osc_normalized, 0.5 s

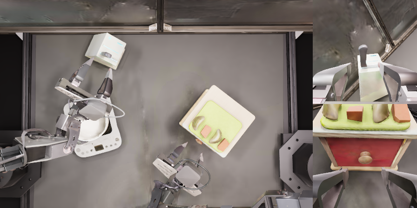R 43 -99 66, 66 -53 -53, -61 -79 2, 49. L 276 156 159, 89 -41 -19, -44 -71 -54, 48. Camera 148 0 814, 4 1 -100, 0 -100 -1

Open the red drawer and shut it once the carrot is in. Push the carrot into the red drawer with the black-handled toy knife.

[0.032, -0.022, -0.030, 0.002, -0.001, -0.020, -0.45, 0.043, -0.014, -0.008, 0.012, 0.013, 0.024, -0.45]
